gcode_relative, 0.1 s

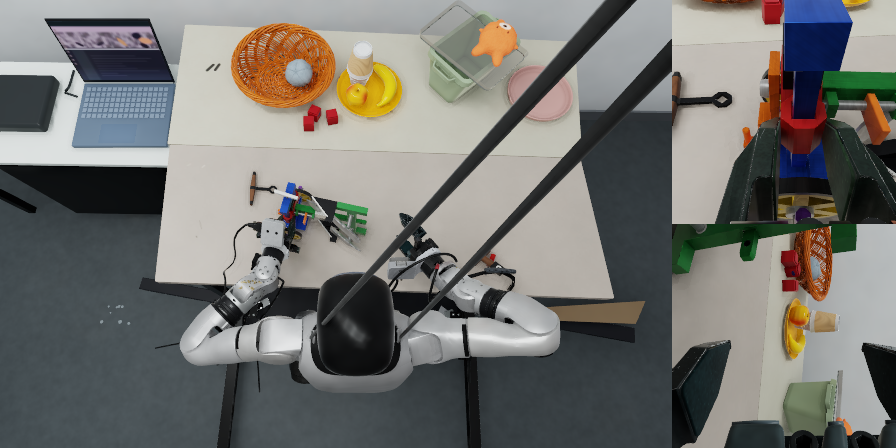R 248 -111 147, 80 51 -31, 33 5 94, 80. L 287 153 83, 91 -22 -35, -22 -97 6, 22. Camera -37 39 1046, 31 0 -95, 1 -100 1

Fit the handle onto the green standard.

T1 G91 G1 X-1.1 Y-15.4 Z-7.0 A-1.2 B5.7 C-5.0 S81.5
T2 G91 G1 X0.0 Y0.0 Z0.0 A0.0 B0.0 C0.0 S0.0
